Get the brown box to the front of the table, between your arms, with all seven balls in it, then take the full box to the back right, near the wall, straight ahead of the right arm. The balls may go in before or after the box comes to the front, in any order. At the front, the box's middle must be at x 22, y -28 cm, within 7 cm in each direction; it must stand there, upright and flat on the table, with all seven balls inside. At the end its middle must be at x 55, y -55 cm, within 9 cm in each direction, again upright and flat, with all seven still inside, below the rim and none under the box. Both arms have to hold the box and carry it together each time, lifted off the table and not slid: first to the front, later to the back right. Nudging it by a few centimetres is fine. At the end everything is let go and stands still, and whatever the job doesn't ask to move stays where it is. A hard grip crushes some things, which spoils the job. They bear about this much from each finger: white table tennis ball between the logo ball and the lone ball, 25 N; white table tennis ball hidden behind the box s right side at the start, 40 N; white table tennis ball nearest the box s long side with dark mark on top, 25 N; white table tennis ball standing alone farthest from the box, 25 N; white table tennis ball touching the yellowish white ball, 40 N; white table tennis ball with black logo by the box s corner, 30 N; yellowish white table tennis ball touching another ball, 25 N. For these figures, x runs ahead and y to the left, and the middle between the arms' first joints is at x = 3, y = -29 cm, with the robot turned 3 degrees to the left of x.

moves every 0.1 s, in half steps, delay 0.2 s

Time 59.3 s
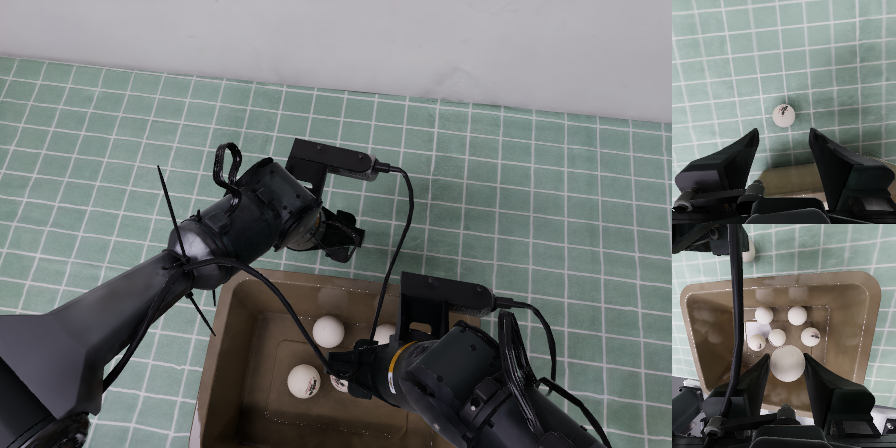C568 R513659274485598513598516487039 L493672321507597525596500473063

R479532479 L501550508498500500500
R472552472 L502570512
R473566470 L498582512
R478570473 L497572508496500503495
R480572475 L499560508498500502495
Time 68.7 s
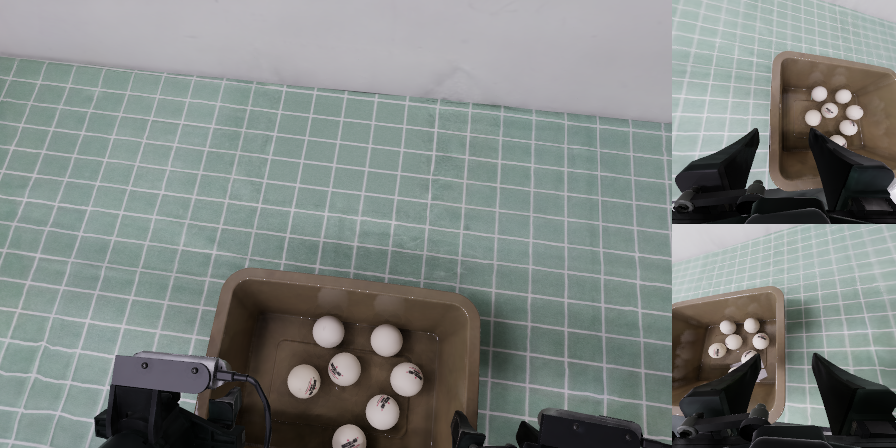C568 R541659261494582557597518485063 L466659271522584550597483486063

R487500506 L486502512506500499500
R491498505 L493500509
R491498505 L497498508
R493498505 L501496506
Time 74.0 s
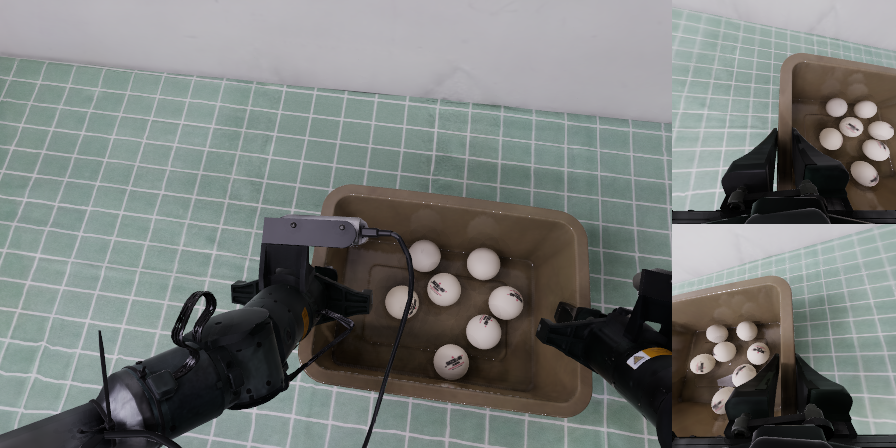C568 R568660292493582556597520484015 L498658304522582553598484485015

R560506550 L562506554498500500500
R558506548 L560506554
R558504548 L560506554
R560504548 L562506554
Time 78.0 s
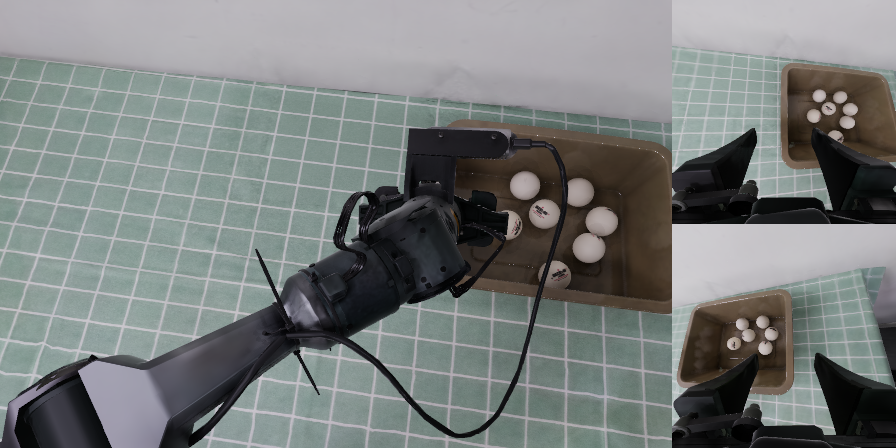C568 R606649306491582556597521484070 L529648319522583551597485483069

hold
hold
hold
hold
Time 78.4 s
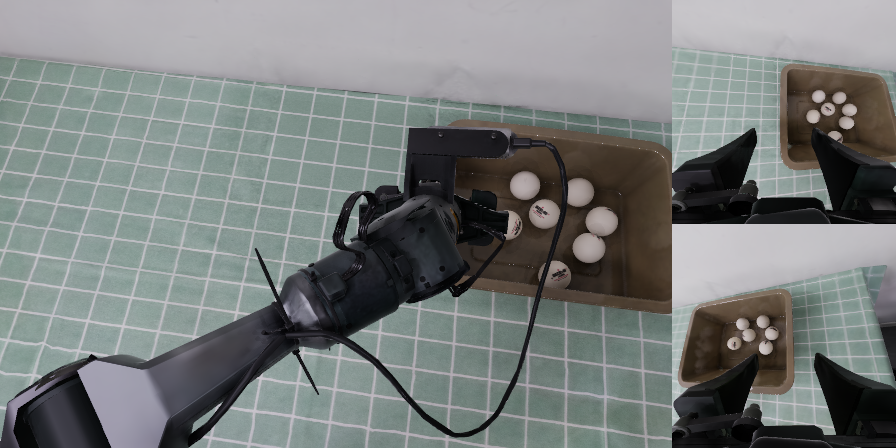C568 R606649306491582556596521484070 L530648320522583551597485483069

hold
hold
hold
hold
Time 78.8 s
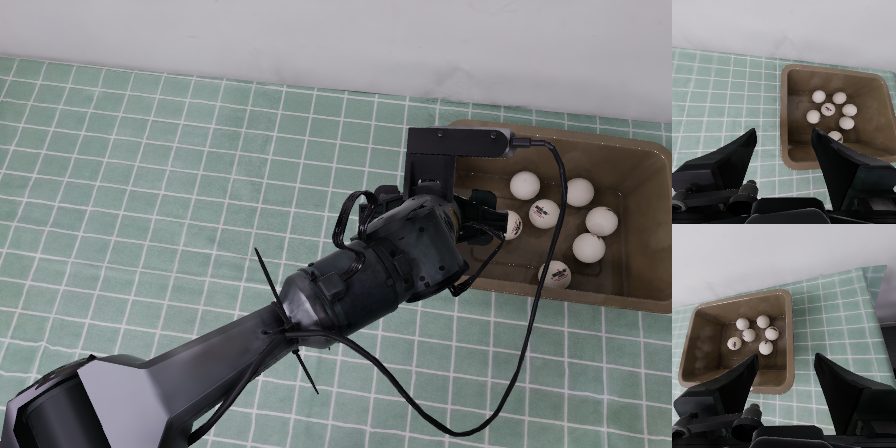C568 R606649306491582556596521484070 L529648320522583551597485483069

hold
hold
hold
hold
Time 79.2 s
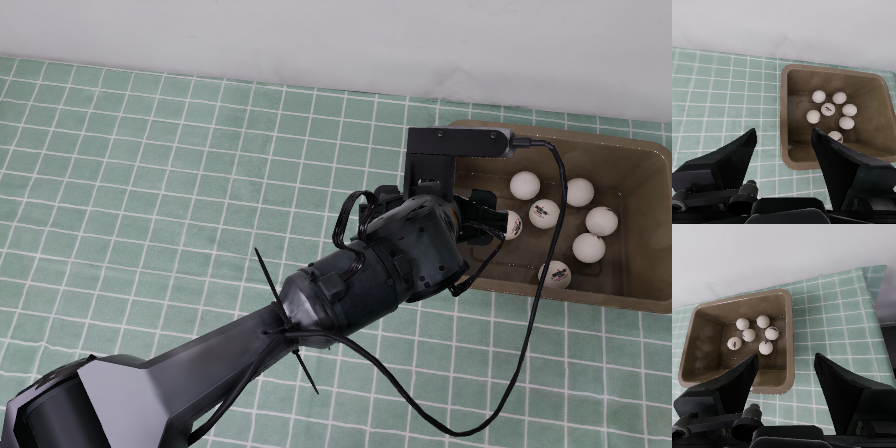C568 R606649306491582556596521484070 L529648320522583551597485483069

hold
hold
hold
hold
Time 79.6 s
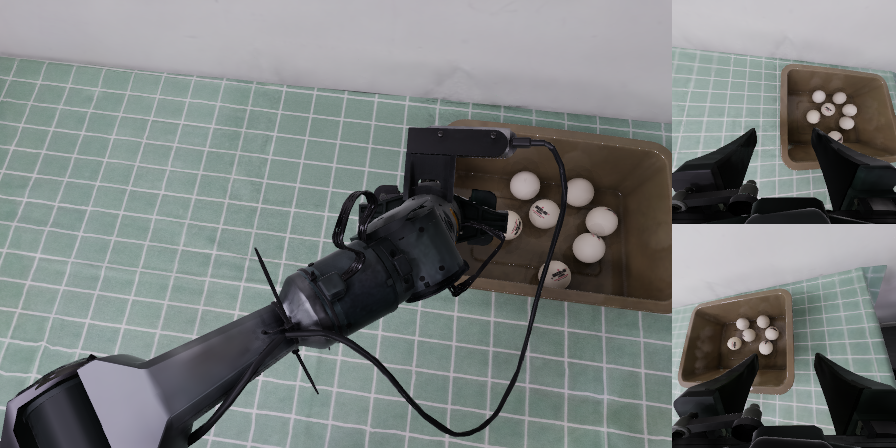C568 R606649306491582556596521484070 L529648320522583551597485483069

done
